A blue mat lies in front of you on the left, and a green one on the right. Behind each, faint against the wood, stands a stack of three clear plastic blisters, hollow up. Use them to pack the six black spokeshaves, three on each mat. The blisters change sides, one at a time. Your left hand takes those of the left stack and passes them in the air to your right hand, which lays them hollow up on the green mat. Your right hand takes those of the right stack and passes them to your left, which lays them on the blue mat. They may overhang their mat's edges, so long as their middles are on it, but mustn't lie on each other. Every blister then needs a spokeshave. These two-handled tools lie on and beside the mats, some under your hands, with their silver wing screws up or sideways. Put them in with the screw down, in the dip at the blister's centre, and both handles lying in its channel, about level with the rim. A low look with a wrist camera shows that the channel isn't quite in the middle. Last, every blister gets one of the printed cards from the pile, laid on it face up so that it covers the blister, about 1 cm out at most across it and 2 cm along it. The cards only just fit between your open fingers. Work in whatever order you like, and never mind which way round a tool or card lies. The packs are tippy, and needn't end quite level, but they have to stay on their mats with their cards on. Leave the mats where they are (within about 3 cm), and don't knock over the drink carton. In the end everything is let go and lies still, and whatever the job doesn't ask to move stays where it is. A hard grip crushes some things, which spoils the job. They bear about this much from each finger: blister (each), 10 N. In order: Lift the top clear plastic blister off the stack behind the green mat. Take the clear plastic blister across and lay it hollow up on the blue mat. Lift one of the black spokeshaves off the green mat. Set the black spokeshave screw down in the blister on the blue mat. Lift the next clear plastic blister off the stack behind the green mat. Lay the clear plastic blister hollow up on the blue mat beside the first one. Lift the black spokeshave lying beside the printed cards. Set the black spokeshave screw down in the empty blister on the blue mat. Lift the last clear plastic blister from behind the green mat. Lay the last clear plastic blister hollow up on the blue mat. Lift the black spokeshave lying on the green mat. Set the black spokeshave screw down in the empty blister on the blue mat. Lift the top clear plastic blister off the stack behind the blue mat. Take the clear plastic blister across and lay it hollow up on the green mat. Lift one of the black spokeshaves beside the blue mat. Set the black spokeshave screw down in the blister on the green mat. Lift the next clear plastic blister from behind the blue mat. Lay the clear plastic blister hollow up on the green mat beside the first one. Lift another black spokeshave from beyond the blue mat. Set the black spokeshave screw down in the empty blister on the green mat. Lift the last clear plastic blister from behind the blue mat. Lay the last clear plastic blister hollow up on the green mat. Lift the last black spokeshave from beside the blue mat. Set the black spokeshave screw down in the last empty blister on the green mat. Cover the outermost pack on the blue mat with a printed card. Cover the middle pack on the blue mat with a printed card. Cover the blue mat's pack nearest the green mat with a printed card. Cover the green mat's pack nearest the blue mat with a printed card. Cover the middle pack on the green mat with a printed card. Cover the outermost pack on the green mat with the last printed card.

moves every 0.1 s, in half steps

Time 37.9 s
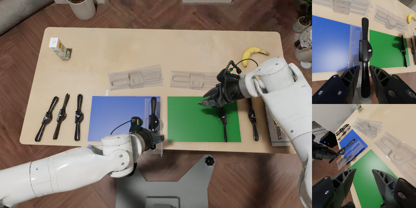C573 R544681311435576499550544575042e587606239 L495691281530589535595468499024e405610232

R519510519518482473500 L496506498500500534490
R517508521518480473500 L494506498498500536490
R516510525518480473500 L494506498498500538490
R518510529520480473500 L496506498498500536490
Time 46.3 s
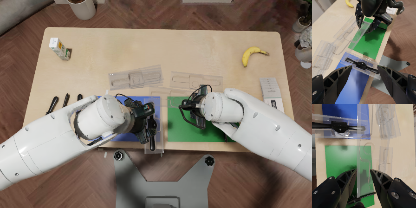C573 R534685307480593529509472596031e594593235 L494668289543589514536498407064e406589233

R465486458501498510500 L497470516502534500500
R465486456501498510500 L499470516502534500500
R465486458501498508500 L497468516504532498500
R467488460501498508500 L497470514504532498500
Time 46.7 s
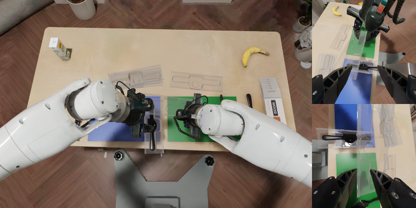C573 R527683298474592530509472596031e597593232 L494661291547588504511499401064e409584234

R470490466501500508500e517514489 L497474514502530500500
R480496475498500506500 L499482512502520500500
R484498477498500506500 L499492508502506500500
R487496481
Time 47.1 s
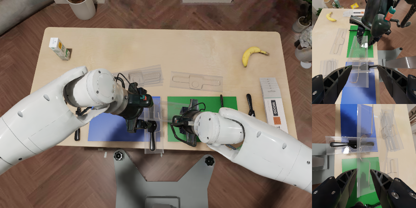C573 R522682293470591529510473596031e599595231 L493658293547588500499500400064e411582236

R487496483500500504500
R491498491
R493500490
R491498489
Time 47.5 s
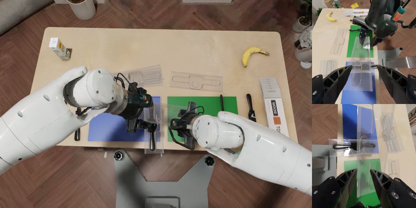C573 R520681291469590529511473596031e600595230 L493658293547588500500500400064e411582236

R494498492
R496498494500498502500
R495498492
R494498492500500504500e500490498
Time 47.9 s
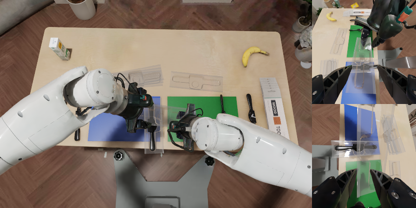C573 R519681289467590529511473596031e600595230 L493658293547588500500500400064e411582236

R494498492e500488500
R498498496
hold
hold
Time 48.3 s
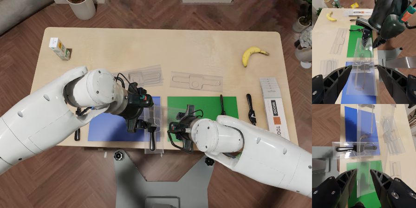C573 R519681289467590529511473596031e600594230 L493658293547588500500500400064e411582236

hold
L498504496500502500482
L497508492500502502482
L493516488500502502490
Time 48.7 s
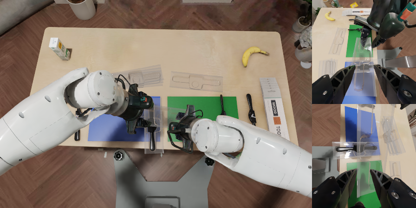C573 R519681289467590529511473596031e600594230 L493659292547589499499500400047e411582235

L491522485
L493518488
L493518490
L492518495500502500500
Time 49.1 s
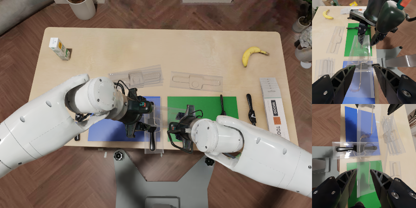C573 R519681289467590529511473596031e600594230 L492663290546589499498500400046e410583235

L492520493
L494516494
L494516498
L494510500
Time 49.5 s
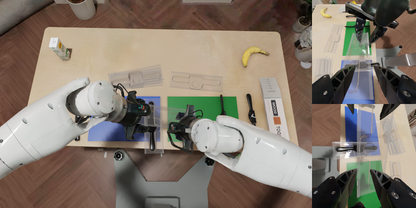C573 R519681288467590529511473596031e600594230 L491666288546589498497500400046e409585235

L494508500
L494508502
L494510502
L494510502
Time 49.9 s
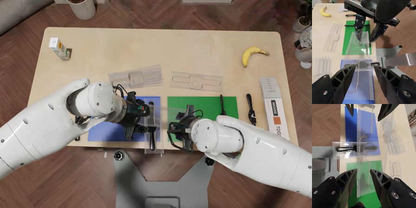C573 R519681288467590529511473596031e600594230 L491667289546589498497500400046e409585235

L496508502
L496504500
hold
hold
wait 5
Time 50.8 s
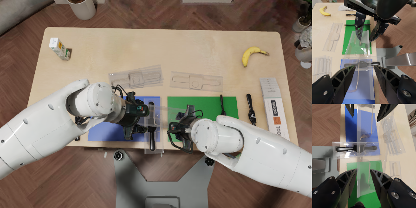C573 R519681288467590529511473596031e600594230 L490668289546589499498500400046e409585234

L500500500500500500484
L500500500500500500484
L500500500500500500491
hold
